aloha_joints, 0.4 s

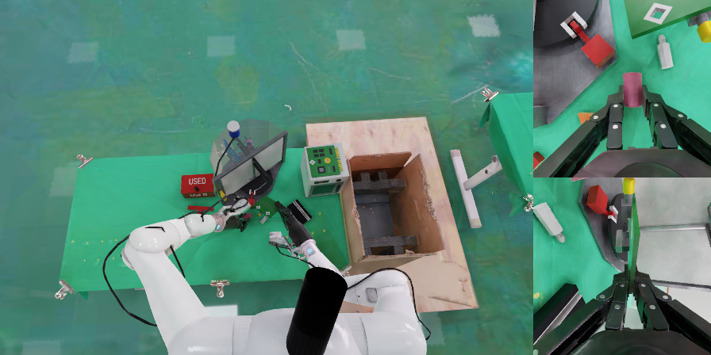R joints 51 -70 -103 68 -67 51 -45, 491 10 101, 82 43 -38, 40 5 91, 4. L joints -92 55 128 -64 32 11 -21, 455 146 39, 31 -40 -87, -78 -62 1, 22. Camera 53 59 1468, 38 0 -93, -2 -100 -1
[-1.611, 0.967, 2.233, -1.122, 0.566, 0.197, -0.371, 0.22, 0.886, -1.219, -1.797, 1.193, -1.170, 0.882, -0.792, 0.04]

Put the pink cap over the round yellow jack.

[-1.849, 1.012, 2.365, -1.054, 0.469, 0.565, -0.590, 0.00, 0.886, -1.219, -1.797, 1.193, -1.170, 0.882, -0.792, 0.00]
